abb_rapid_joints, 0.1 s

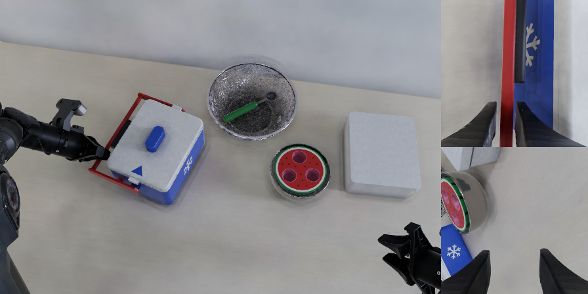R joints -26 88 -33 64 57 -33, 277 -291 112, 46 57 -68, -56 -41 -72, 40. L joints 27 119 -76 -47 60 64, 404 333 75, 25 -55 -80, -25 -83 49, 17. Camera 8 -3 963, 45 7 -89, 16 -99 0
T_ROB_R: MoveAbsJ [-25.6,88.5,-33.2,64.4,56.6,-32.5], vmax, fine, tool0;
T_ROB_R: g_MoveTo 40.0;
T_ROB_L: MoveAbsJ [26.7,118.5,-75.6,-46.7,60.2,63.8], vmax, fine, tool0;
T_ROB_L: g_MoveTo 16.6;

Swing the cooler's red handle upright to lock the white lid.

T_ROB_R: g_MoveTo 40.2;
T_ROB_L: MoveAbsJ [26.7,118.6,-75.5,-46.4,60.3,63.4], vmax, fine, tool0;
T_ROB_L: g_MoveTo 9.5;
